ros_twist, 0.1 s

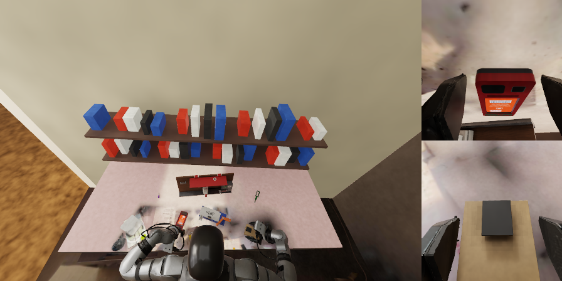R 208 -226 13, 30 76 -58, 93 -37 -2, 71. L 190 181 12, 41 -10 -91, 23 97 0, 66. Camera -69 12 1021, 70 1 -72, 4 -100 3

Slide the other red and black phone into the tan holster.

right_twist: {linear: {x: -0.003, y: 0.001, z: -0.001}, angular: {x: 0.00, y: 0.00, z: 0.00}}
right_gripper: {position: 0.072}
left_twist: {linear: {x: 0.000, y: 0.000, z: 0.000}, angular: {x: 0.00, y: 0.00, z: 0.00}}
left_gripper: {position: 0.067}
